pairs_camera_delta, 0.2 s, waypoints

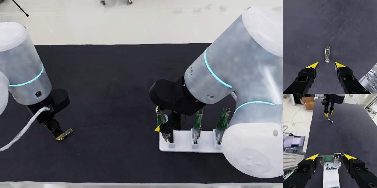R 55 71 662, -42 48 77, 8 -82 56, 63. L -288 124 767, 3 67 74, 70 51 -50, 42. Camera 696, -3 -67 -74

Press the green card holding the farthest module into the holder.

R: position x=+3 y=-3 z=+4 rotation rx=-2.0 ry=-0.4 rz=+1.1 grip=-16 | L: position x=+0 y=+0 z=+0 rotation rx=+0.1 ry=+0.6 rz=+0.0 grip=+1
